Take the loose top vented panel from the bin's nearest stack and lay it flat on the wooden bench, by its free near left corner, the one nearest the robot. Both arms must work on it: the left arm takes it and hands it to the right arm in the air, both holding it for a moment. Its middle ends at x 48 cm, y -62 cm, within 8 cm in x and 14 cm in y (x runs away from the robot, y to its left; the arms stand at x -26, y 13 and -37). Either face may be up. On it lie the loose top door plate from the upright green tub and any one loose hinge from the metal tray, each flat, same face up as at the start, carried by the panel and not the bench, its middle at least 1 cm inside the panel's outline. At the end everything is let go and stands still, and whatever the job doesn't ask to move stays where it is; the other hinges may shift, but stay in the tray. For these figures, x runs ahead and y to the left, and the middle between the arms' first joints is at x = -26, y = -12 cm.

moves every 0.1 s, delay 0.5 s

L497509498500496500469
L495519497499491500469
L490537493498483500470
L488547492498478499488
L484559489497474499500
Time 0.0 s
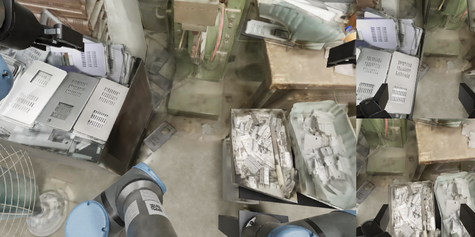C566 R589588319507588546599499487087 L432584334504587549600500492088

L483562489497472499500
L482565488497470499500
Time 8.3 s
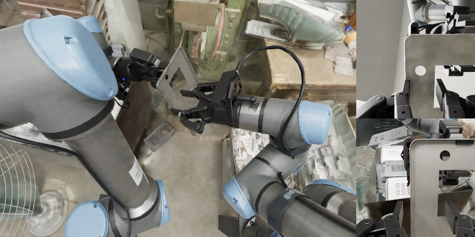C566 R494615315416538538541500591056 L493600329585462462534593485035

R500500500500500500463
R500500500500500500463
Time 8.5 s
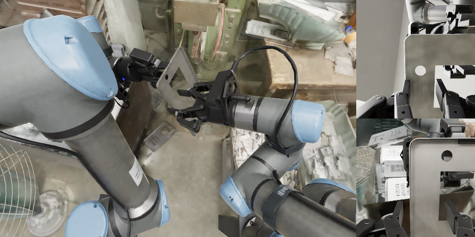C566 R492616316416538538541500591055 L493600329585462462534593485035

R500499500500500500463
hold
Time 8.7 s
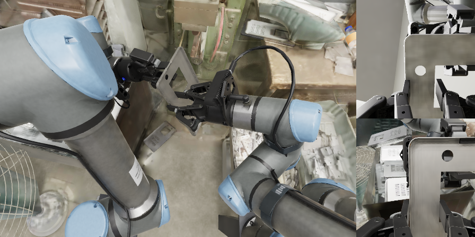C566 R491616316416538538541500591038 L493600329585462462534593485035

hold
hold
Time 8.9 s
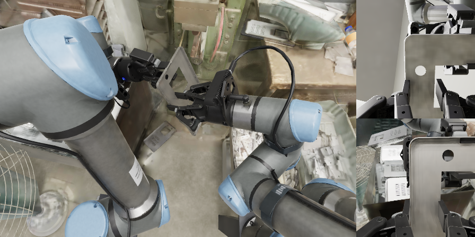C566 R491616316416538538541500591037 L493600329585462462534593485035

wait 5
L499500500500500500521
L499500500500500500521
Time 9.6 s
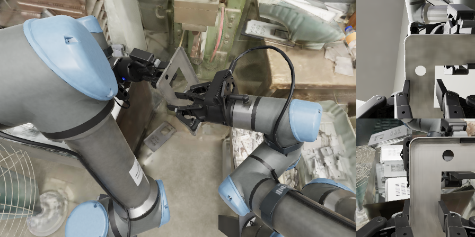C566 R491616316416539538541500591037 L493600329585462462534593485035

L499500500500500500521
L499500501500500500514
R510496495 L492503504
R519492491 L486506507
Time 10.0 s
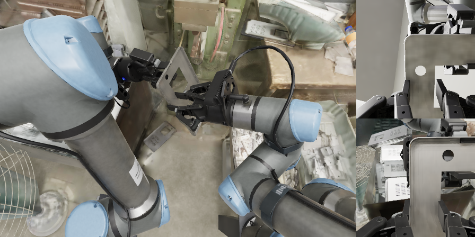C566 R491616316416539538541501591037 L493600329585462462534593485035

R541493490499499495490 L472513513
R555496493498498491490 L464516516
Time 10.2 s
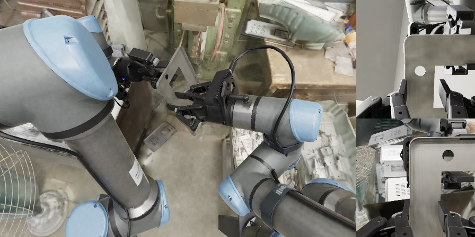C566 R491616316416538538541500591037 L493600329585462462534593485049

R570502500496496485490 L458518519
R572507504495495483490 L461517518
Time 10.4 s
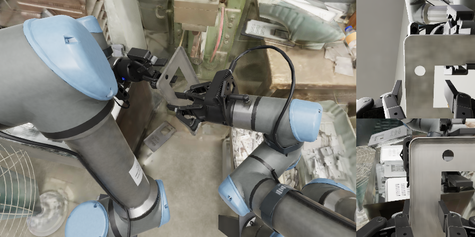C566 R492616316416538538541500591037 L493600329585462462534593485056

R574511508495494480490 L470513514
R574511507496494480490 L478510510
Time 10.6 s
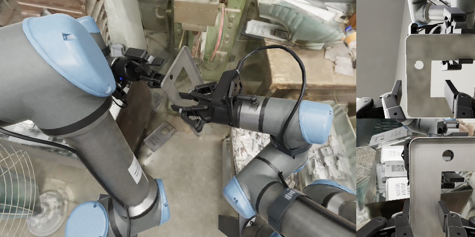C566 R496614314416539538541500591037 L490602330585462462534593484057

R573513510496494480490 L490504505
R573515513495494481490 L495502502
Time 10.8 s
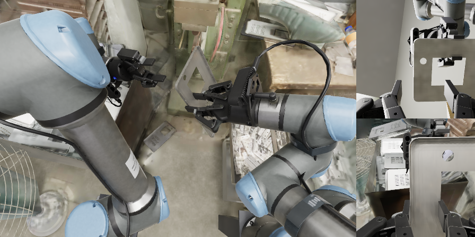C566 R507614313418545536540499592037 L483605333585462462534593485057

R570520520495494481490
R568522524495495482490
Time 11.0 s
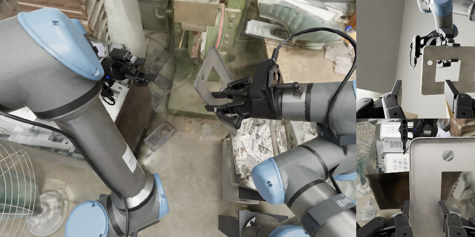C566 R520616314423556532537498593037 L476608336585462462534593485057

R563527530495495483490
R561530534495495483490
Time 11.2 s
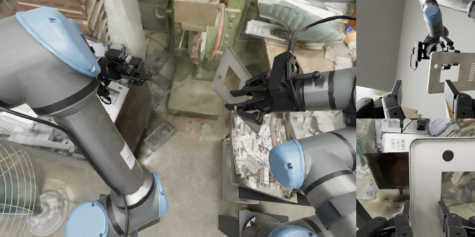C566 R533618316430566527533495594037 L472609338585462462534593484057

R555534540496495485490
R551535543497496486490
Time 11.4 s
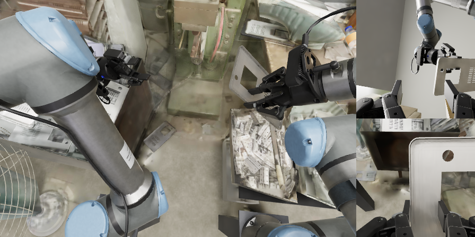C566 R547620319438575523528494596037 L472610338585462462534593484057

R547537546497497487490
R546537547496496487490
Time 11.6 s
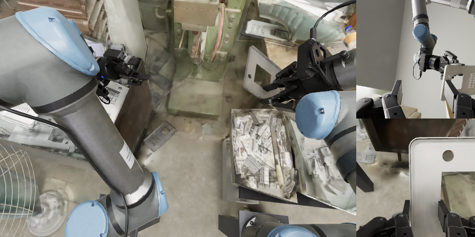C566 R559624323446582519525494597037 L472610338585462462534593484057

R545538547496496487490
R545538548496496487490
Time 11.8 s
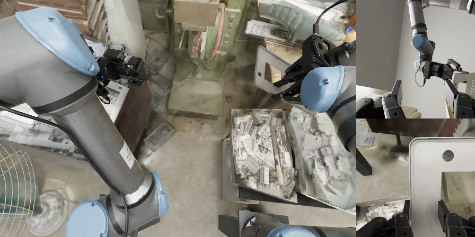C566 R569630330454588515521494598037 L472610338585462462534593484057

R545539547497497487490
R545538548497497488490
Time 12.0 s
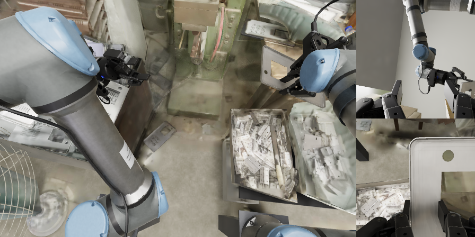C566 R579636338462592512518494598037 L472610338585462462534593484057

R545538547497496488490
R545538548496496487490
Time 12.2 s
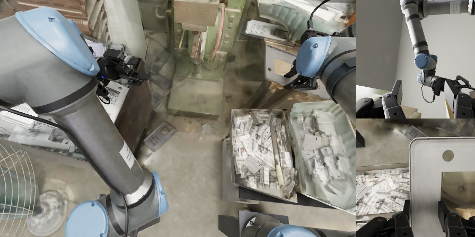C566 R587643347469595509515495599037 L472610338585462462534593484057

R541540543497497488490
R537542539497497490490
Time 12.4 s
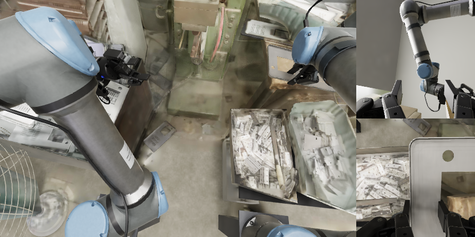C566 R595649355477597507512496599037 L472610338585462462534593485057

R527546527498498495490
R520549520499499497490
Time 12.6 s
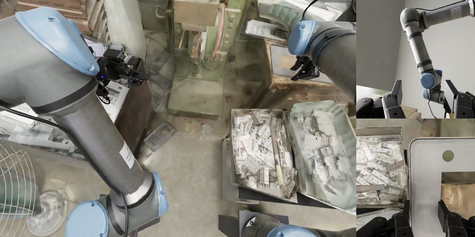C566 R603656364485599505510497599037 L472610338585462462534593485057

R511542510
R508533507
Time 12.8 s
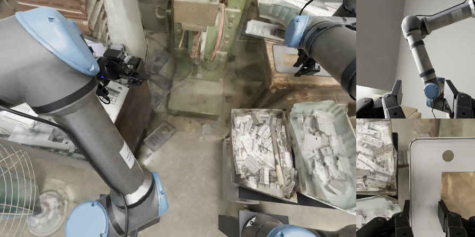C566 R611663373493600503507498600037 L472610338585462462534593485057

R504517502
R502508501
